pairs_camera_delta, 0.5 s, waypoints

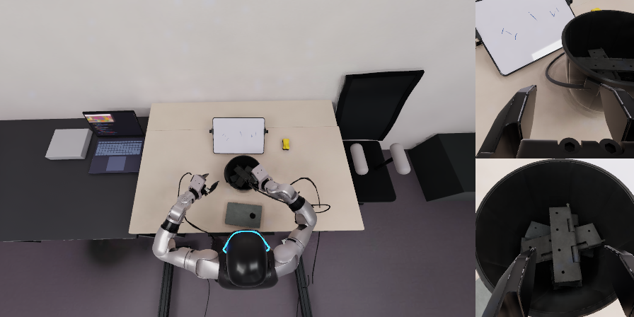R 65 81 969, -51 -29 81, 76 -59 27, 55. L -116 91 942, 58 -50 65, 78 56 -27, 54. Camera 1081, -1 -40 -92

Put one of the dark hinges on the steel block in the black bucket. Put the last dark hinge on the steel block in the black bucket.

R: position x=+107 y=+3 z=-25 rotation rx=+9.4 ry=-7.5 rz=+2.4 grip=+1 | L: position x=+0 y=+0 z=+0 grip=+1
